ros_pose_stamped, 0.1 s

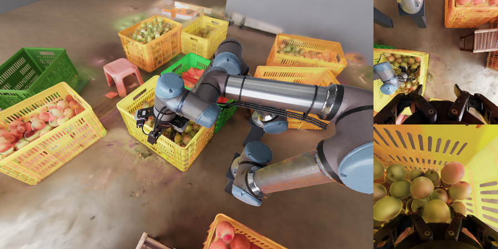R 490 110 146, -11 13 -98, 12 99 12, 76. L 398 361 591, 26 0 -97, 0 100 0, 87. Camera 106 658 1191, 29 -53 -80, -88 -48 0
right_pose: {position: {x: 0.4902, y: 0.1105, z: 0.1460}, orientation: {x: -0.059, y: -0.994, z: -0.063, w: 0.059}}
right_gripper: {position: 0.0755}
left_pose: {position: {x: 0.3978, y: 0.3615, z: 0.5910}, orientation: {x: -0.001, y: 0.992, z: 0.002, w: 0.130}}
left_gripper: {position: 0.0875}

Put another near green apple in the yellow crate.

right_pose: {position: {x: 0.4914, y: 0.1116, z: 0.1440}, orientation: {x: -0.059, y: -0.995, z: -0.064, w: 0.056}}
right_gripper: {position: 0.0349}
left_pose: {position: {x: 0.3978, y: 0.3614, z: 0.5910}, orientation: {x: 0.000, y: 0.992, z: 0.001, w: 0.130}}
left_gripper: {position: 0.0876}
